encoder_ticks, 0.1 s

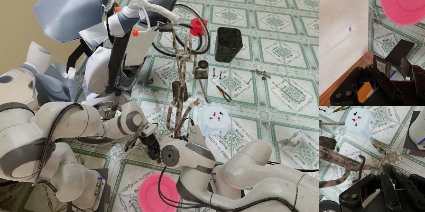R joints 39 -54 46 -157 7 101 -40, 99 -166 558, 34 -38 -86, -93 -27 -25, 12. L joints -61 -11 4 -154 -64 123 79, 77 -14 478, -62 -43 -66, 77 -16 -62, 53. Camera -183 11 1424, 53 -3 -85, -4 -100 1
2490,1437,2572,256,2128,3194,1592,12,1359,1927,2092,292,1318,3444,2949,53

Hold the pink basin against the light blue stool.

2495,1384,2510,272,2107,3102,1579,0,1362,1959,2092,261,1300,3487,2975,58
